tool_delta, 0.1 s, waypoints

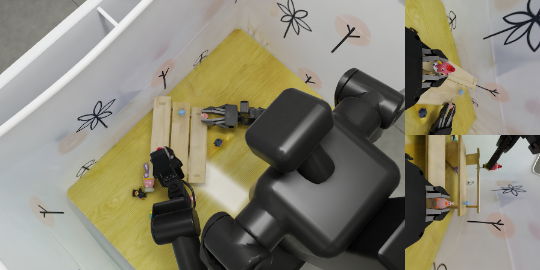R 5 1267 360, -99 9 4, 4 -1 100, 27. L -141 1138 195, -34 62 70, 90 -1 44, 34. Camera 1349, 0 98 22, 100 0 0

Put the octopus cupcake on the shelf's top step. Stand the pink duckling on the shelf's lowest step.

R494493514500503501496 L502496511500501501497
